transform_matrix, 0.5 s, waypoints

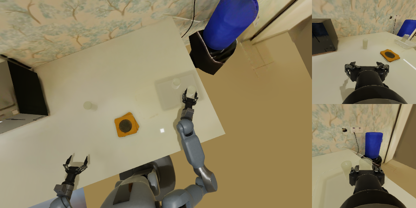R 548 -515 135, 79 -44 -42, -49 -87 0, 62. L 294 326 157, 77 -23 -59, -28 -96 2, 103. Camera 371 -217 1273, 12 -3 -99, -24 -97 0
right matrix: 0.370 -0.490 0.790 0.548 -0.206 -0.872 -0.444 -0.515 0.906 0.001 -0.423 0.135; gripper: 0.062
left matrix: 0.573 -0.277 0.771 0.294 -0.151 -0.961 -0.233 0.326 0.805 0.017 -0.592 0.157; gripper: 0.103

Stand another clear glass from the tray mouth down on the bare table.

right matrix: 0.383 -0.356 0.852 0.539 -0.146 -0.935 -0.325 -0.399 0.912 0.000 -0.410 0.179; gripper: 0.021
